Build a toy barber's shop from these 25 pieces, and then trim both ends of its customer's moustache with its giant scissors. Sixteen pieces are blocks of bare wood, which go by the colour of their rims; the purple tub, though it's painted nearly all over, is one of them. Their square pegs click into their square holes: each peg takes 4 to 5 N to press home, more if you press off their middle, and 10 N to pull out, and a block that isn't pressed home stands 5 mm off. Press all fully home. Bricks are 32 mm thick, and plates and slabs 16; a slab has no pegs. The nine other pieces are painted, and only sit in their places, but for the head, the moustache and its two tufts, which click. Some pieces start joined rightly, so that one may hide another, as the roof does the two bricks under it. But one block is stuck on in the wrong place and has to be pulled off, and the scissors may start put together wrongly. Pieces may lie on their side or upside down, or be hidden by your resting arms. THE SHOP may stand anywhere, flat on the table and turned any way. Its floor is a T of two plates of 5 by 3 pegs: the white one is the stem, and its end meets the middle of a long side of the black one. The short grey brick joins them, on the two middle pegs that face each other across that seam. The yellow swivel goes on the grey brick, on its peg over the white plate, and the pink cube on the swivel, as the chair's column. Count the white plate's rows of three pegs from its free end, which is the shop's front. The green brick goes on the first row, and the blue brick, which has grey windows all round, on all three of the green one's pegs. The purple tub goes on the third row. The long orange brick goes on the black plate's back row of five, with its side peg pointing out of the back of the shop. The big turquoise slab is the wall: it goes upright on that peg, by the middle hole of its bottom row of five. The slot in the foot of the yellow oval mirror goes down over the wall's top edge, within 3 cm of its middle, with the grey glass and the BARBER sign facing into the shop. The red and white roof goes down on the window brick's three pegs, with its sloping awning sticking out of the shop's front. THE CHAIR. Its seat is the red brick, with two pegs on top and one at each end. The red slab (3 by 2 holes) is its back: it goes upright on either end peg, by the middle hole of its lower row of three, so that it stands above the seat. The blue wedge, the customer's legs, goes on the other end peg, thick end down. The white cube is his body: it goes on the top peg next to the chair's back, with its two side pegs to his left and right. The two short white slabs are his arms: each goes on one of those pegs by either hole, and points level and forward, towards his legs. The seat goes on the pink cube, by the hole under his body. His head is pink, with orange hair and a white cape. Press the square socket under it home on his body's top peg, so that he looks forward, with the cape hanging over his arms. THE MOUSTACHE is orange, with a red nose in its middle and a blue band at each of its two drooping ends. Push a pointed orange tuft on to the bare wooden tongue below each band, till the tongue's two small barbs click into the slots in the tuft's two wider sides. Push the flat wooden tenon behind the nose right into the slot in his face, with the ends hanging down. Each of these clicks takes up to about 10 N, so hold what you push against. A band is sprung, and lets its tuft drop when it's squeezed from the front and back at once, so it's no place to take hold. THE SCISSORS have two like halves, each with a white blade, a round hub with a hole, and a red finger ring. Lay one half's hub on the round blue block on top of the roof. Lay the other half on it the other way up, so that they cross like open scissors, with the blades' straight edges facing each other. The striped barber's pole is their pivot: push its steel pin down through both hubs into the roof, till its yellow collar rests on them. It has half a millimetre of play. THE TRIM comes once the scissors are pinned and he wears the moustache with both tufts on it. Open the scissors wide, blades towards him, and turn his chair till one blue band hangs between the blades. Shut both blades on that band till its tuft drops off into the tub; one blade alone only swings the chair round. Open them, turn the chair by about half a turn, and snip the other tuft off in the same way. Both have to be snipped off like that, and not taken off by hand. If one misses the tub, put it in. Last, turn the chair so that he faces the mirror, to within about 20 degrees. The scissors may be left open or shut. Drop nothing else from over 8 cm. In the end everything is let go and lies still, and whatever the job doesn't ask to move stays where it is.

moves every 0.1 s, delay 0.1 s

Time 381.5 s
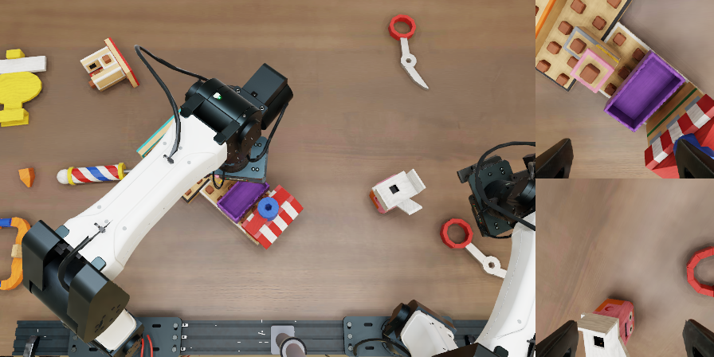C572 R590689305501592538540535415066 L488682313494599508599507491064

R524507494494493500500 L479479532512495498500
R527507492493494499500 L478483532511495498500
R536510490491495498500 L474483537511494499500
R529509490492496498500 L477484534511495499500
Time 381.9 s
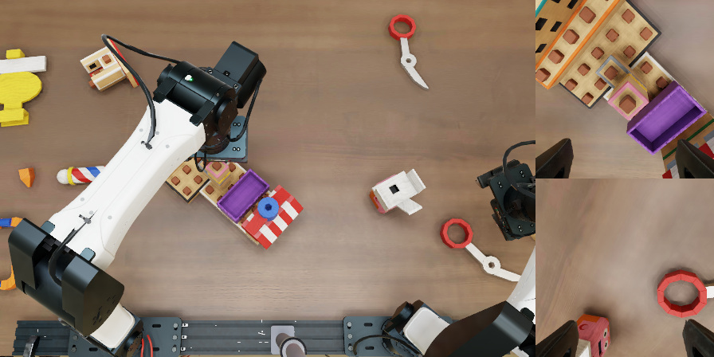C572 R601693303501595531543528414066 L479680322492599514600508501064

R528509490491495498500 L477485535511495500500
R531509490491495498500 L476488536510495500500
R537511490490495499500 L470488541511493500500
R527509491492496500500 L477489534510494500500
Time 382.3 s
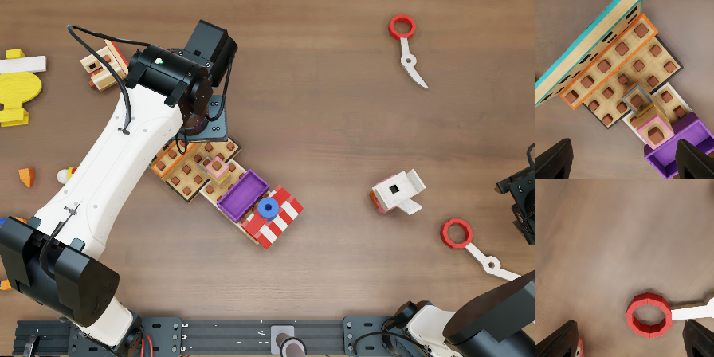C572 R612697300502597523546520413066 L471678330490598519599508510064

R526509490492496500500 L477492534510495500500
R528509490491495500500 L477494536511495500500
R535512489490496500500 L471495542512493500500
R526510490492497501500 L476494536511494501500
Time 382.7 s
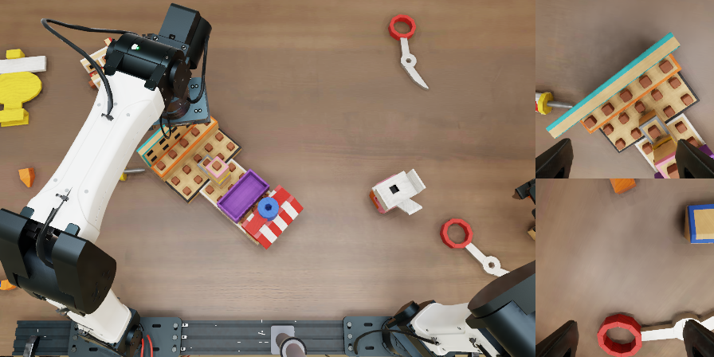C572 R622700298502599517548513413066 L463679338487597523598508519064

R522509489492496501500 L477499535510495501500
R523508490492496500500 L477504534510495501500
R528510490492497500500 L471510537509493501500
R520509491493498501500 L474508531508494501500
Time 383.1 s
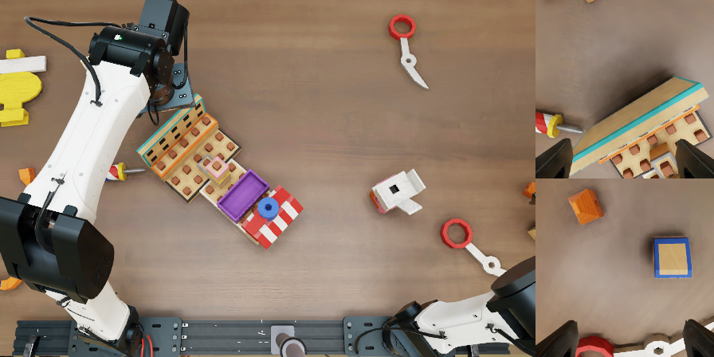C572 R629703296503599511551508414066 L457681345485595526596508525064

R515510491493498502500 L475508532509494502500
R514510492493498502500 L476505535511494501500
R517512492493498502500 L471504542512492501500
R512511492494499502500 L475502534510494501500
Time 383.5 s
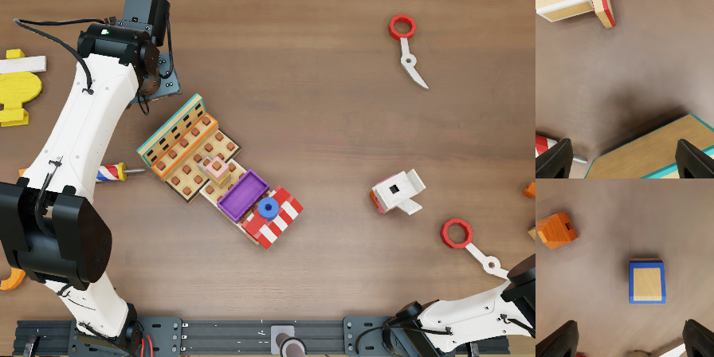C572 R637706294504600506552502415066 L448686353481594529593508535064

R505511493496499502500 L474503535510494501500
R501511496497499502500 L474500538512494501500
R500515497498499502500 L469502543513492502500
R499515497498500503500 L465506545513491502500
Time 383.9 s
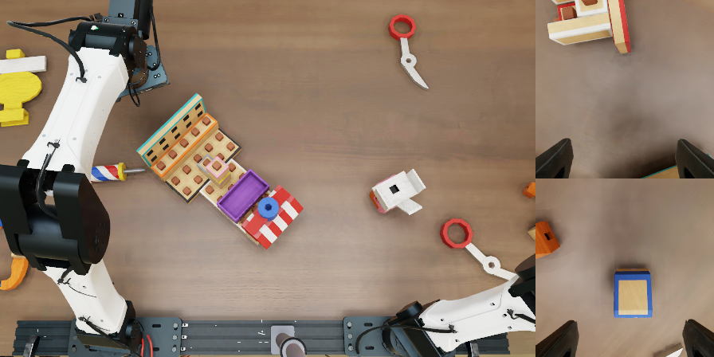C572 R639709293504600503553500415066 L442690359479593530591507541064

R497513496497500503500 L466505544513491502500
R497509496497500503500 L470501540513492502500
R496508495497500503500 L474497537513493502500
R495507495498500504500 L478495534512494502500
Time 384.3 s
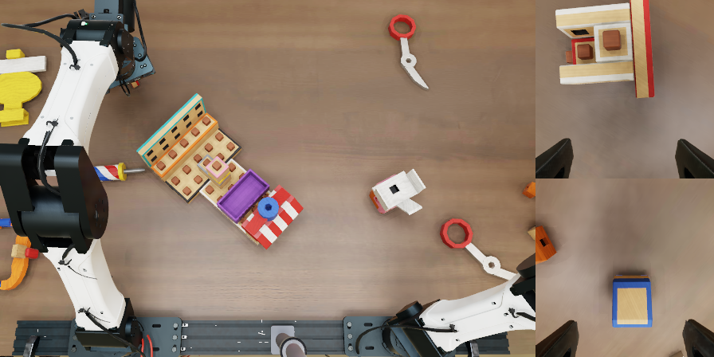C572 R640710294505600503553500415066 L432697368475591532587507549064

R495507495498500504500 L481494531511495501500
R495507495498501504500 L483493527510496501500
R495507495497501504500 L486492522509497501500
R495507496498501504500 L488492520508497501500
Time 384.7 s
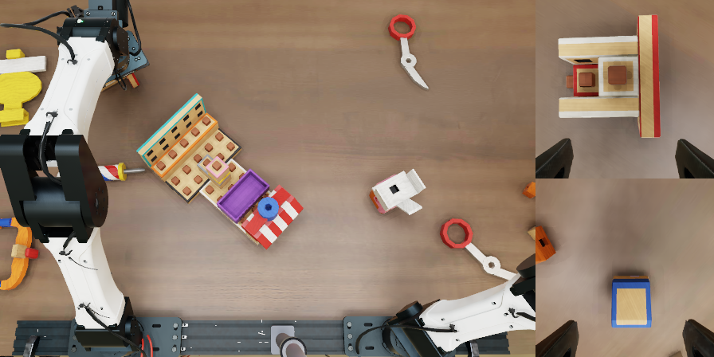C572 R640710293505600503554500416066 L428700373473590535585505553064

R495507496498501504500 L490493519508498501500
R495507496498501504500 L490495519508498501500
R495507495498501504500 L490497518507499501500
R495507495498501504500 L489498517507499501500
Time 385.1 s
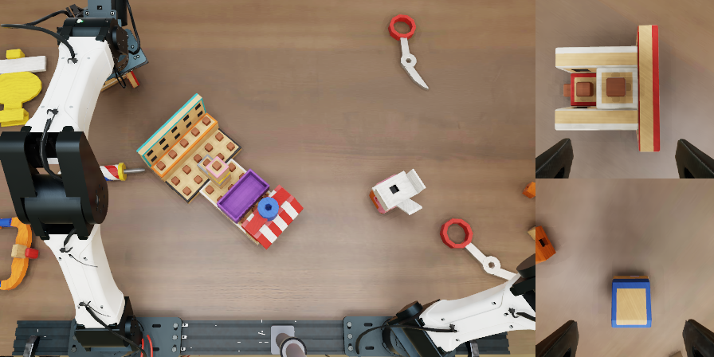C572 R640711293505600503554500416067 L427701376472589537584504554064

R495507496498501503500 L490497516506499501500
R495506496498500503500 L491495514506499501500
R496506497498500503500 L492493513505499501500
R496505497498500503500 L493491513506499501500
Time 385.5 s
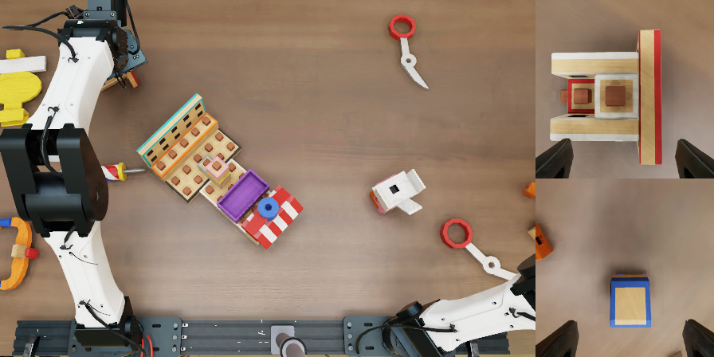C572 R640711293504600502554500416067 L426703377472589537584504554064

R497505497498500503500 L493491512506499501500
R497504498498500503500 L493490512506499501500
R497504498498500503500 L493490512506499501500
R497503498 L493490512506499501500
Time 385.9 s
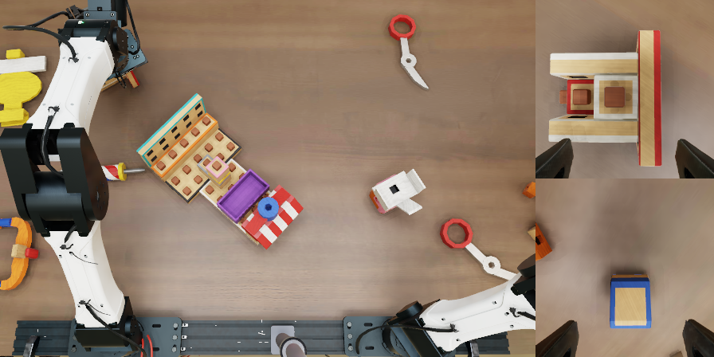C572 R640711293504600502554500416067 L426703377472589537584504554064

R498502498 L493490512506499501500
R498502498 L492490512506499501500
R498502498 L493490512506499501500
R498502498 L493490512506499501500
R498502498 L493490512506499501500
R498502498 L493490512506500501500
L493490512505499501500
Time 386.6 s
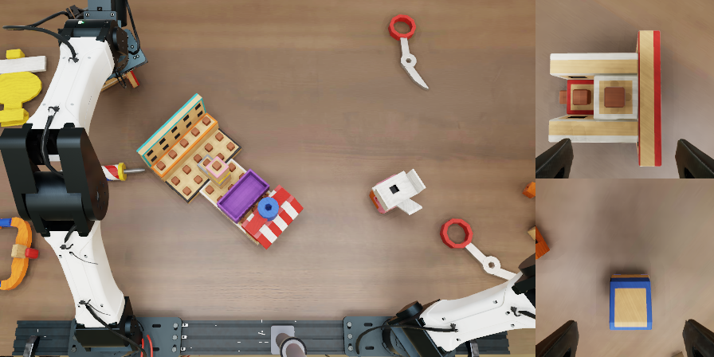C572 R639712293503600501554500416067 L426703377472588537584504554064

L493491510505500501500
R501498500 L494492509504500501500
R501498500 L494493508504500500500
L495493507503500500500
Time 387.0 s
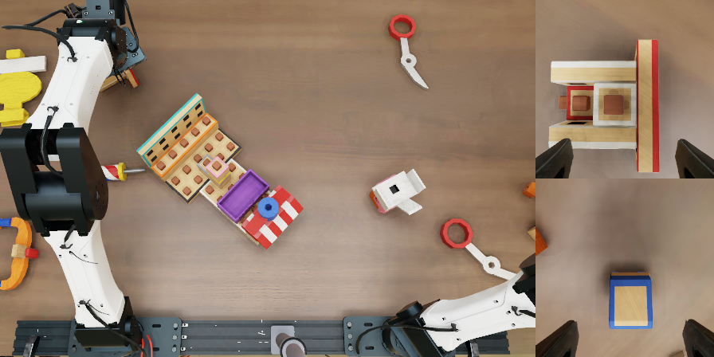C572 R639713292502600501554500416067 L425702378472588538584503555064

L495493507503500500500
L496493507503500500500
L496493507504500500500
L496493507503500501500
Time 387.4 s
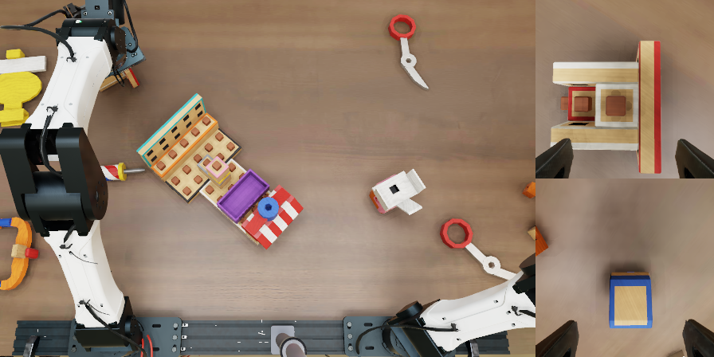C572 R639712292502600501554500416067 L425702378472588538583503555064

L496493507503500501500
L496493507503500500500
L496493507503500500500
L496493507503500500500
L496493507503500500500
R498509503500498499500 L492497514505500500500
R496518505500497499500 L489501520506500500500
R496518505500497499500 L491504517505500500500
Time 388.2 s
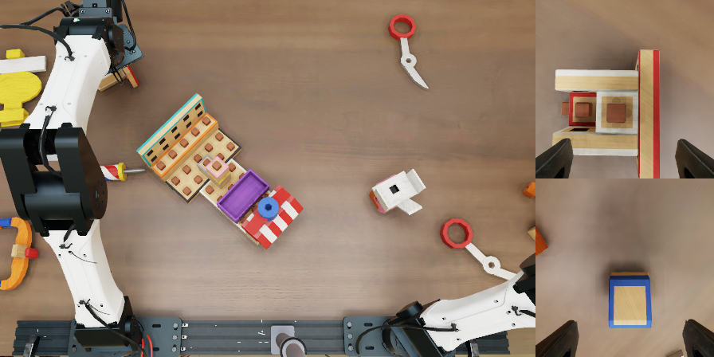C572 R639712292502600501554500416067 L424701379471587539583502555064

R496521504 L494510514503501500500
R497520504 L497511511
R498519504 L498512511502502500500
R498517503 L498510510
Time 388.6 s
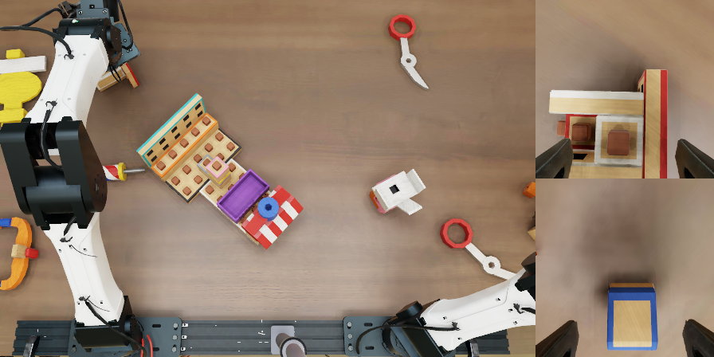C572 R639718293502600500554499416067 L421705382470586541582501557064

R498514503 L498508508
R497512503 L499506507501502500500
R497512503 L499506506
R496513503 L499508505
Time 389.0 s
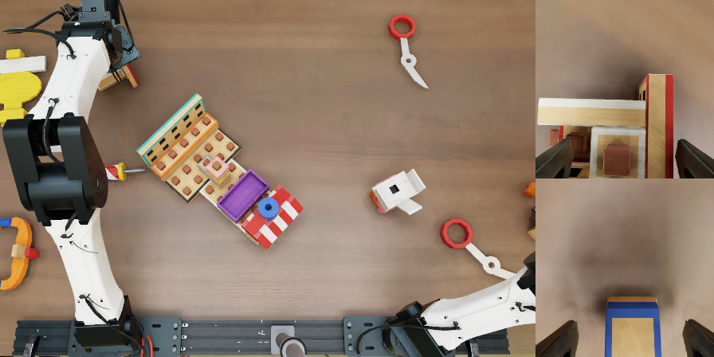C572 R639721293503600501554499416067 L421708383470586540582502557064

R496511502 L500506505
R495508502 L500503504
R497506500 L500502503
R498505498 L501502503
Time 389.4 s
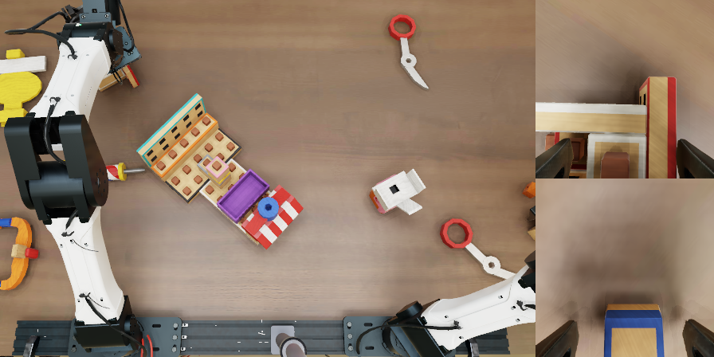C572 R639722293502600501555499416067 L420710384470586541582502557064

R497505498 L500502502
R497505499 L501502502
R496505500 L501502502
R496505500 L501502502
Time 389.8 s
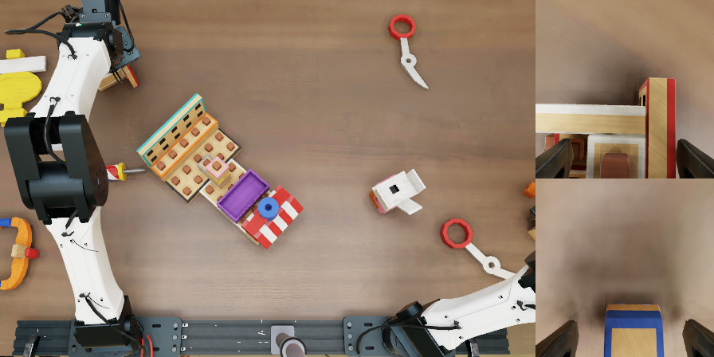C572 R639722293503600501555499417067 L420710384470586541583502556064

R496505500 L501502502
R496505499 L501502502
R496505499 L500502502
R497504499 L500502501
R498503500 L500503500
R498503500 L500502499
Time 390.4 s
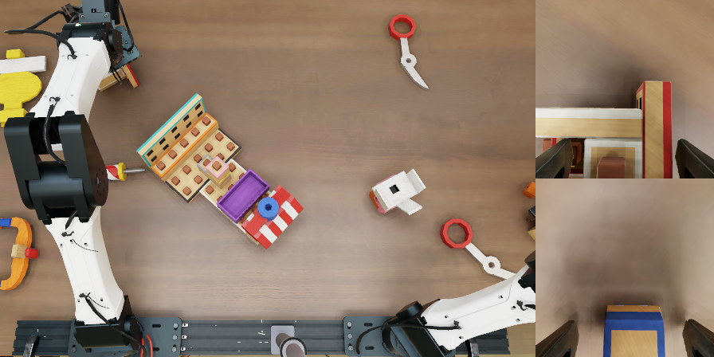C572 R639723293503600501555499417067 L420710385471586542583501556064

R499502500 L500502499
L500502499
L500502499
L500502499
R499500500500501500460 L500502499499500500467
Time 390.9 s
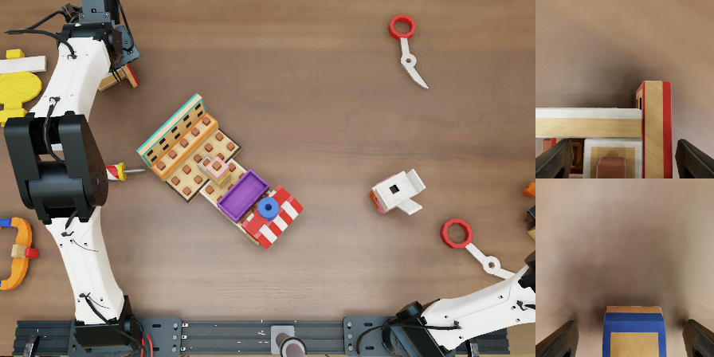C572 R639724293503600501555499417067 L421710385471586542583501555064

R499500500500501500460 L500502499499500500467
R499500500500501500467 L500502499499500500482
R500499500500501500485 L500503498499500500485
R500499500500501500486 L500502498499500500485
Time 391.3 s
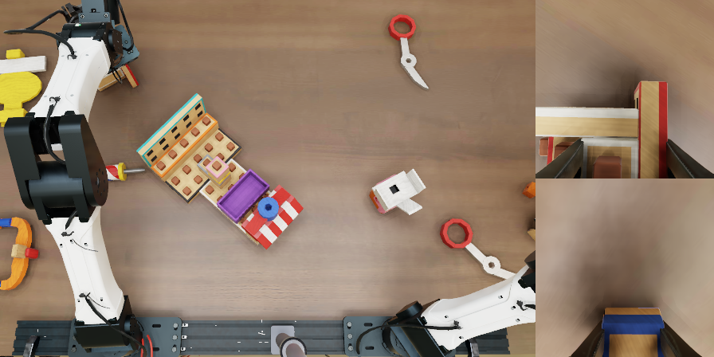C572 R639724293503600501555499417031 L421709385471586542583501555047

R500499500500501500486 L500502498499500500485
L500502498
L500502498
L500502498
L500502498
L500502498
L500502498
L500502498
L500502498
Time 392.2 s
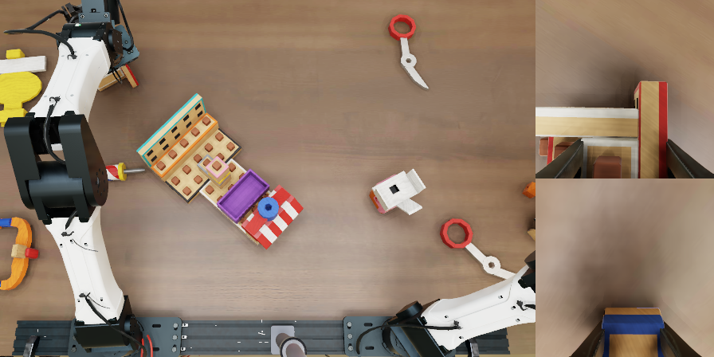C572 R639724293503600501555499416030 L421710385471586542583501555047

L500502498
L500502498
L500502498
L500502498
L500502498
R499479500 L500486493497500500490
R498459499 L499471488495500500490
R488451505503495496490 L502461486497497495490
R478450512506490490490 L506452488501493489490
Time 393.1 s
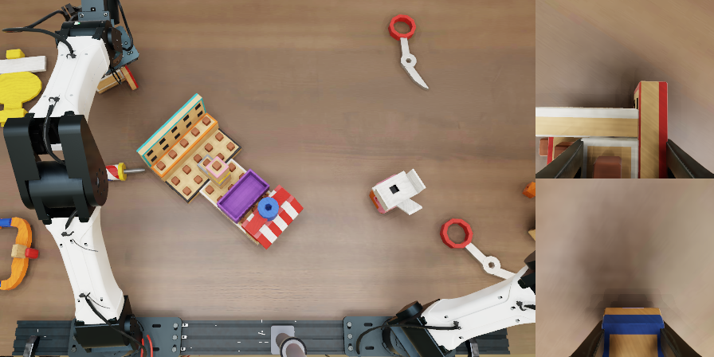C572 R638720292502600500555499416031 L421709383472588538583503555047

R465459513507485488490 L509455492506490485490
R458471512506482489490 L511456493509487483490
R470482509505485491490 L510458497510489485490
R475482510506485490490 L511456498511488484490
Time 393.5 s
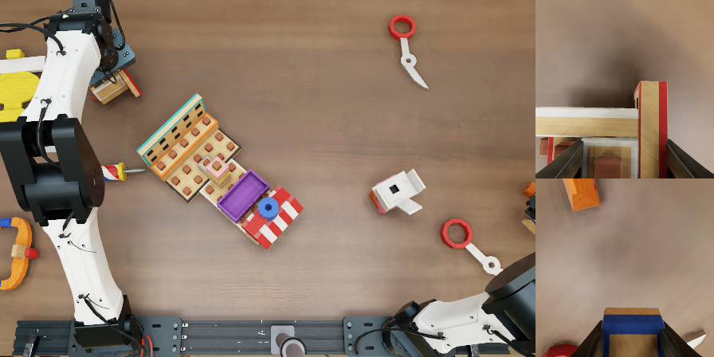C572 R626707295510599506565498424031 L422707377480593531578496562047

R475481512507484488490 L512456499511488483490
R477482511506485489490 L511457501511489486490
R475479513507484488490 L512455501511489485490
R474479513508484487490 L513453500511488484490
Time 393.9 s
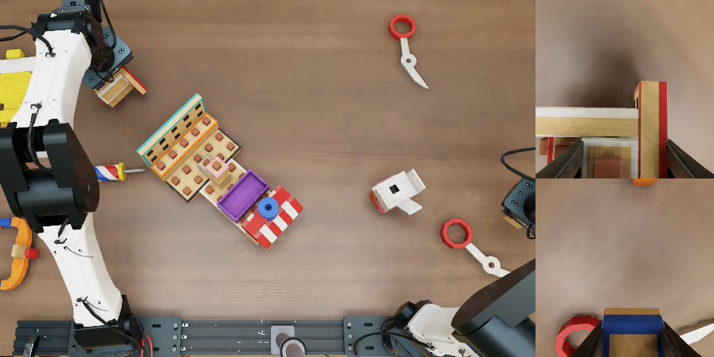C572 R617703297517598513575496434031 L424704375490595531570484570047

R476483511507486489490 L511455500510489485490
R474481511508486489490 L511454499510488484490
R474480513508486488490 L512453499510488483490
R476483511507487490490 L512455499510490485490
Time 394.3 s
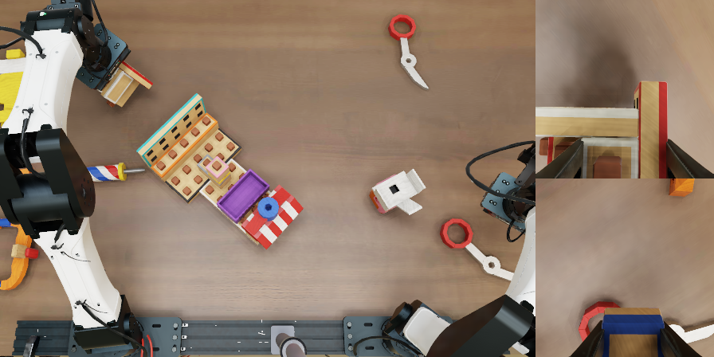C572 R607697300523595521583492445031 L427700373500595532559474577047

R473483507505487490490 L513454498509489485490
R471485502503487491490 L514453498509489484490
R471489499501488492490 L513455499508490485490
R469486501503487491490 L514453497508489483490
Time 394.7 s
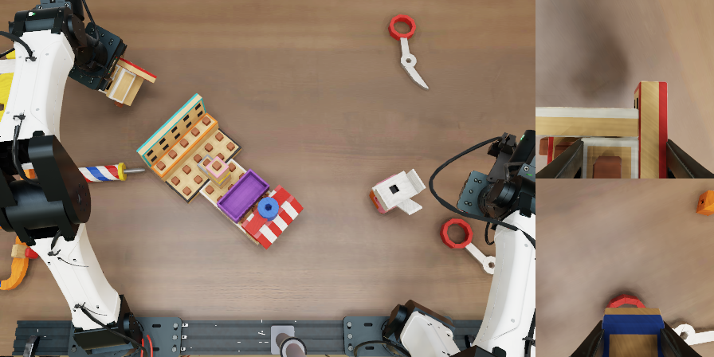C572 R596693302527592530590486459031 L429696371509594533546467582047

R470483504505487490490 L515451495508488482490
R476486504505489491490 L513453496508490485490
R478481506506490491490 L514453496507490484490
R477479508507489490490 L515455496506489483490
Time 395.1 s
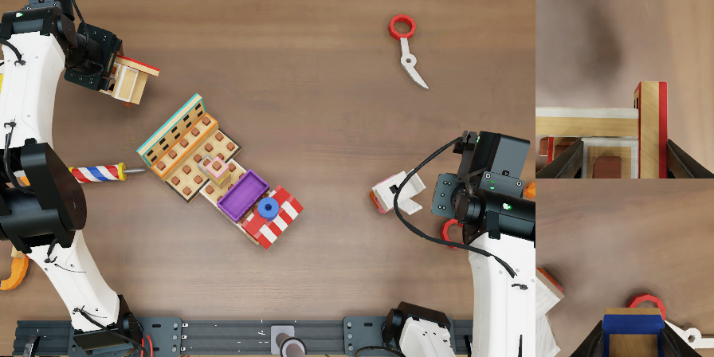C572 R586688304529588538594480474031 L431691369518592534532461587047

R478479509507490490490 L514458496505490484490
R476474511509489490490 L514460497504490483490
R476470513511489489490 L514462499503491483490
R478470513511490490490 L513464501504492484490
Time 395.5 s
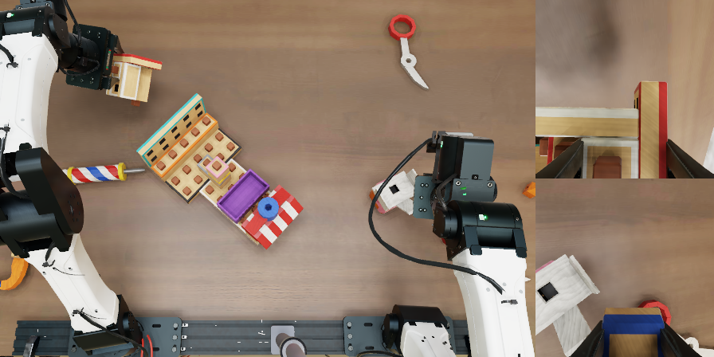C572 R576684305530584545595472488031 L433689367527590534517461590047

R475470515511490490490 L514467500502492483490
R473472515510489489490 L515471500500492482490
R477476514508491491490 L513472500500493485490
R476477515509491491490 L513476501498493484490
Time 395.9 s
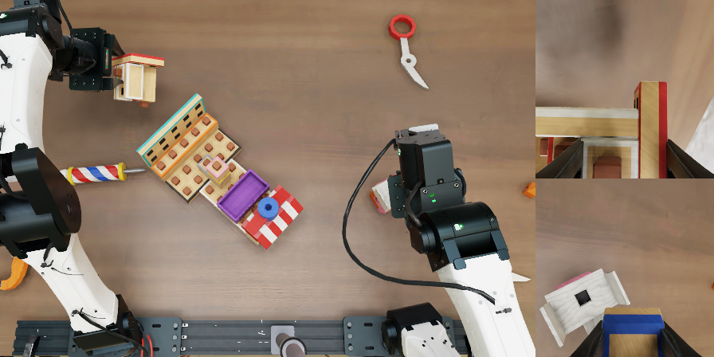C572 R566678308529578555593464502031 L436688365537588531504465593047

R474476517511490490490 L513480500497493483490
R475476516511490492490 L512483501497494484490
R471480519513489492490 L513486499495493483490
R467484522514488491490 L514486499493492482490
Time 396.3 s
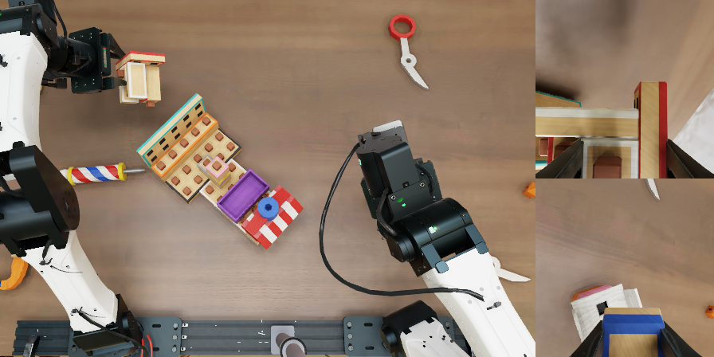C572 R557676310528574561589456513031 L437687364544585529495470595047

R470486521513489492490 L513484500495493484490
R467490520513487492490 L513482500494493483490
R466492519513487491490 L514481499493492482490
R472493516511489492490 L512481500495493484490
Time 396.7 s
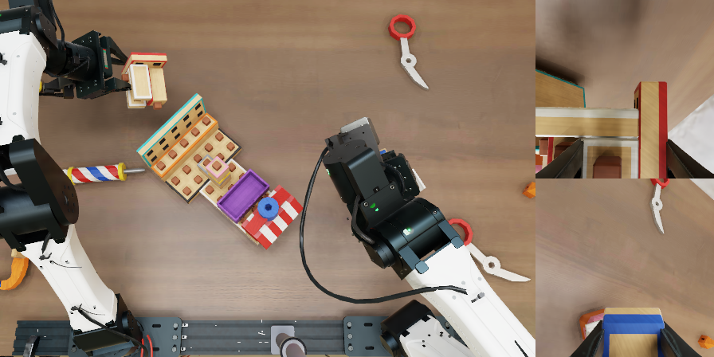C572 R547674314524566571582447522031 L439689362554581524484482597047

R467494517511487492490 L513482500494492483490
R465493517513486492490 L513481501494492482490
R470493515511488493490 L511481502495493484490
R465493516511487493490 L511481502494493483490
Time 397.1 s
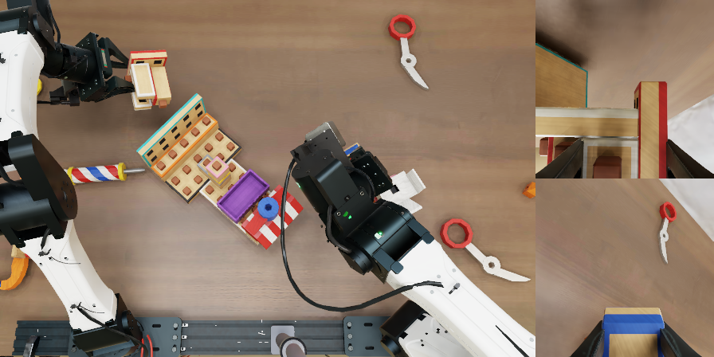C572 R537675317518561577573439531031 L441689361561576521475493597047

R462491517512486492490 L511479502493492482490
R467492515511488494490 L511478502495493484490
R464493514511487493490 L511478502494493483490
R462492515512486493490 L511478502493492482490
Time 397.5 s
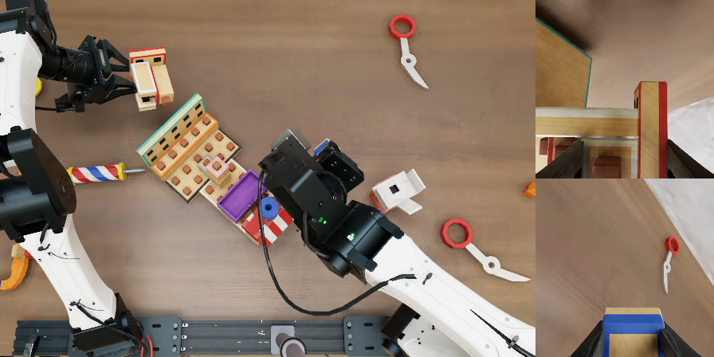C572 R527676320512555582562431538031 L441690361568571520469504595047

R466491513511488495490 L510478502494493484490
R463493513510486495490 L509478502494493484490
R460492514511484495490 L509477503495493484490
R462493512510485496490 L508477503496494486490
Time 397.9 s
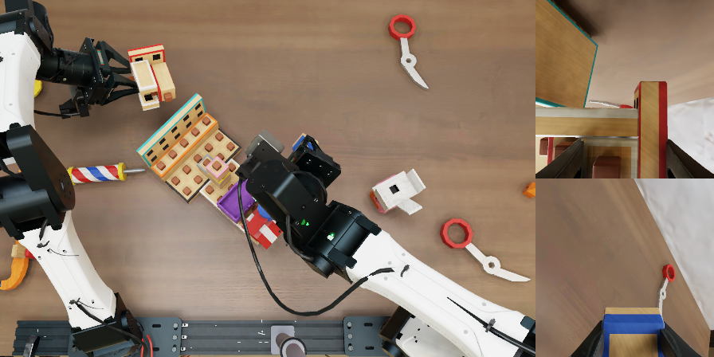C572 R518676322505551586552425541031 L442690361573566519464513592047

R458489512510484496490 L509477502496495486490
R455483513511483498490 L509477500495495486490
R454481513511484499490 L509477500495495487490
R449481515512482498490 L512476495497496489490
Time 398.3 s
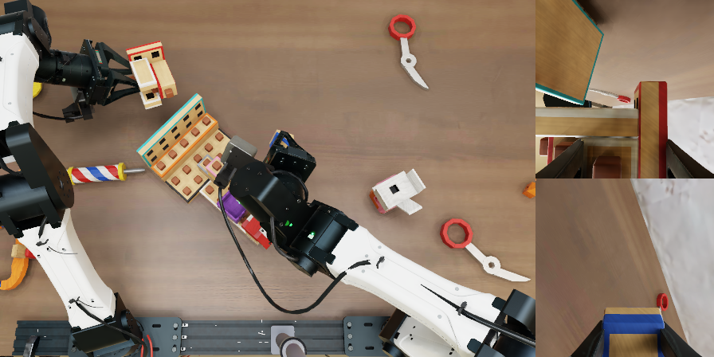C572 R508678325496547588538419545031 L443689361577561519462521590047

R446481516513480496490 L516475490498498491490
R443483517514478494490 L515475491500499492490
R442484516514477493490 L512469496503499494490
R441482516515477493490 L510463500506499495490
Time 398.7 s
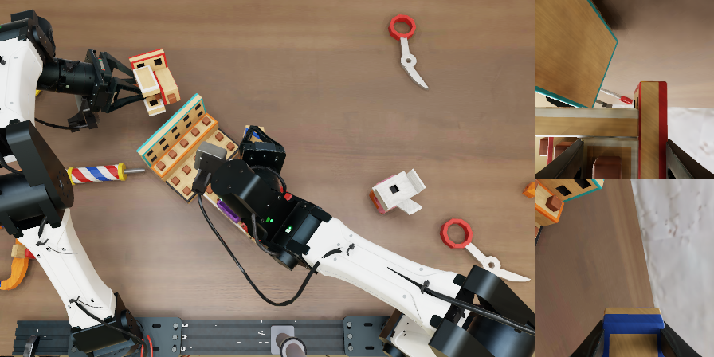C572 R494680329484543589519413546031 L444692358580558516461531587047

R440481515515477494490 L510463501506499495490
R443481515515478494490 L511465500506499495490
R448481513514480495490 L510466500505499495490
R461480510512484498490 L510467500505499495490
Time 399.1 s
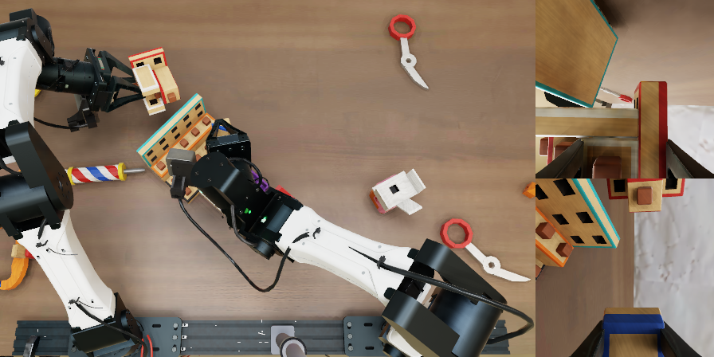C572 R482682332473540587501409542031 L444691358580558516460530587047

R467478511510488501490 L510466501505499495490
R472478513509491503490 L510466501505500495490
R473478516509492504490 L510466501506500495490
R477481515508493504490 L510466501506500495490
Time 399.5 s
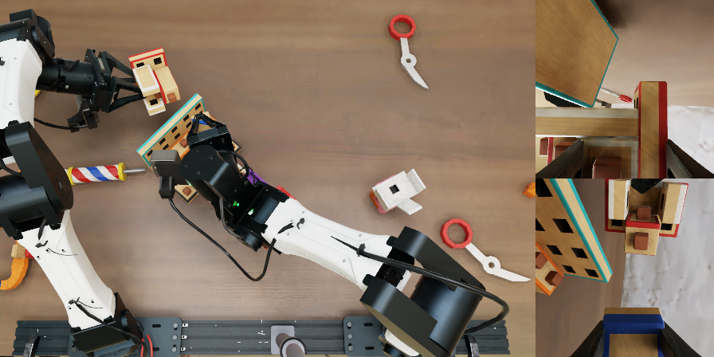C572 R473682335464538585489408536031 L444691358580558517460530586047

R483482511507495504490 L510466501506500495490
R486481512507497505490 L510466501506500495490
R486480512507498506490 L510466501506500495490
R486481514506498506490 L508469501505499495490
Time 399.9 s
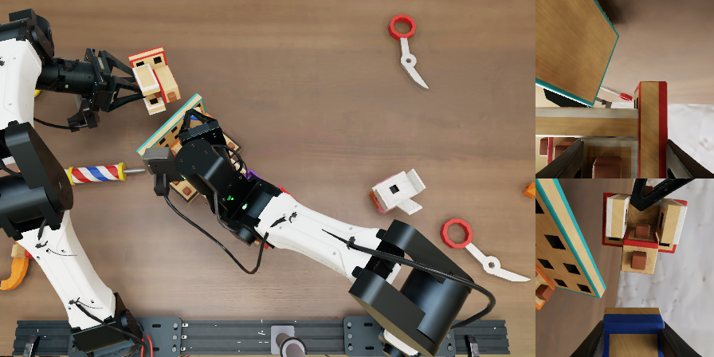C572 R470682337461537585487407534031 L444690358580557517460530587047

R486481514506498506490 L506476501503499496490
R487481514506498506490 L504488500
R489482511506498506490 L503497500
R490483509506498506490 L502499500
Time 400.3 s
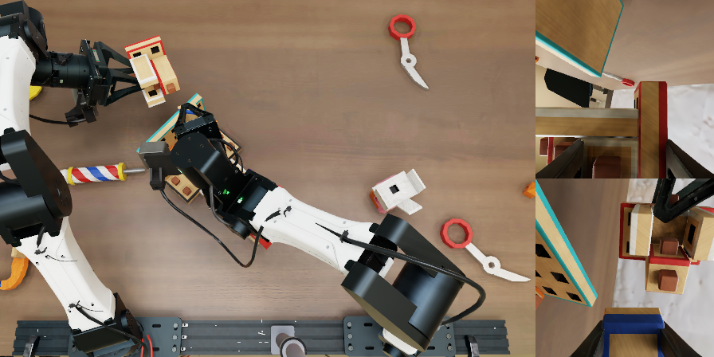C572 R468681340461536585487407533031 L446683358582554521460527588047

R491483507505499506490 L502500500
R491483507505499506490 L502500500
R492483506505499506490 L502500501
R492483506505499506490 L502500500
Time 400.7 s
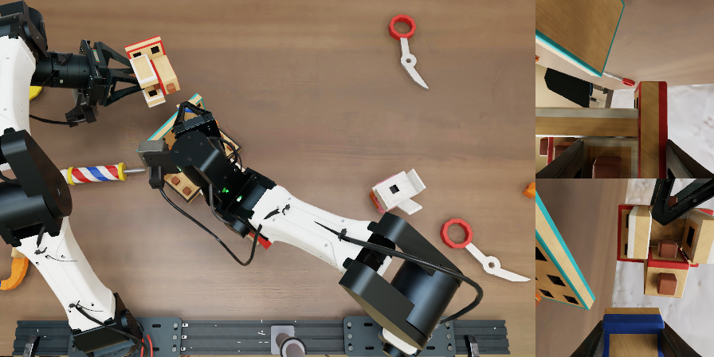C572 R467681340460535585487406533031 L446683358582554520460527588047

R492484506505499506490 L502500501
R492484506505499506490 L502500501
R492484506505499506490 L502500501
R492484506505499506490 L502500501
R492484506505499506490 L502500501
R493485505504499505490
R496487504504499504490
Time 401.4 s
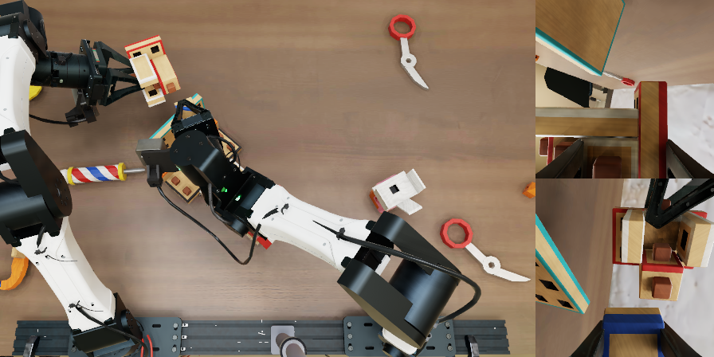C572 R467680341460534585488406531031 L446683358582553520460528587047

R498491503502499503490 L502501500
R499495501 L502502500
R499497501 L502502500
R499497500
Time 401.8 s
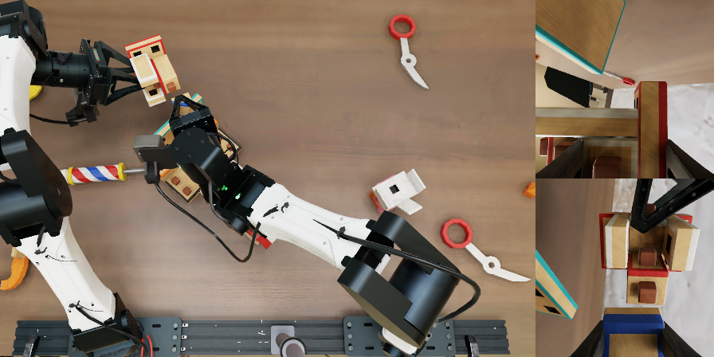C572 R466678342458530586491405529031 L446683358582553520460528587047

R499497500
R500497501
R500497501
R500497500
R500497500
R500497500
R500497500
R500497500
R498498502
R497498505
R496498506501500501490
R496499507
